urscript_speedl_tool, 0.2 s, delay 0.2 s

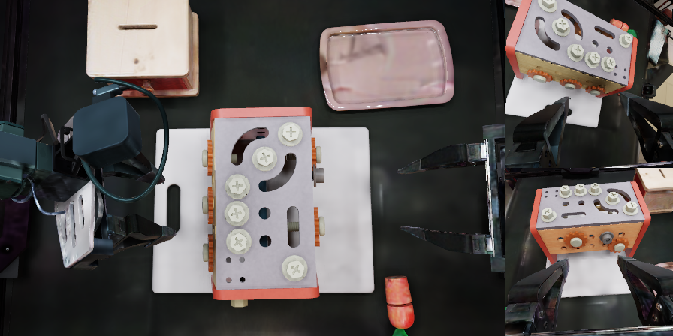R 178 487 21, -85 52 0, 0 0 100, 60. L -107 468 15, 67 73 -12, 26 -39 -89, 61. Camera 698, -1 99 12, 100 1 0

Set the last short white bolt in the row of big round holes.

speedl(in_tool([0.000, 0.000, 0.000, 0.00, 0.00, 0.00]), a=5) # right
rq_move(0) # right
speedl(in_tool([-0.051, -0.021, -0.031, 0.05, 0.35, 0.58]), a=5) # left
rq_move(0) # left
